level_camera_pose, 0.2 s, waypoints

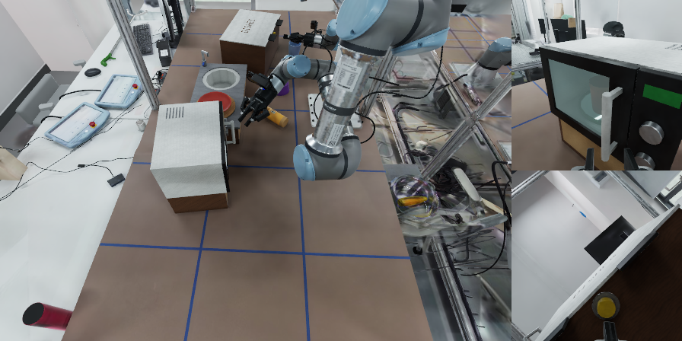R 176 829 1564, -96 0 27, 19 71 68, 0. L -50 767 787, -62 43 -66, -72 0 69, 34. Camera 1014, 0 82 58, 100 0 0
R544707641404500527519571568000 L488692447438543434428500569034

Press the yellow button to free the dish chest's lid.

R538707643404500527519571568000 L487692447438542434427500569035
